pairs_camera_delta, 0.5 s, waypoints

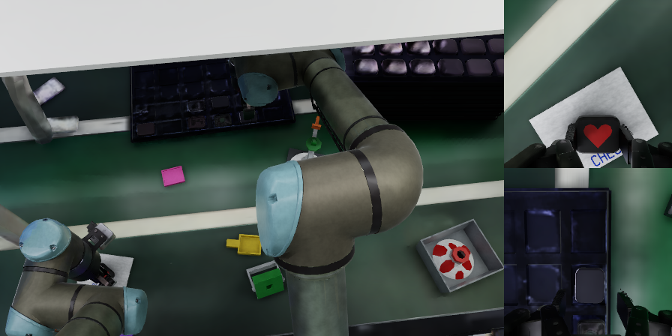R -15 -165 1143, 0 43 90, 12 90 -43, 58. L -360 255 994, 1 43 90, 79 55 -26, 48. Camera 1024, 0 -43 -90

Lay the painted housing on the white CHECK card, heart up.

R: position x=+0 y=+0 z=+0 grip=+1 | L: position x=+0 y=+0 z=+1 grip=+14
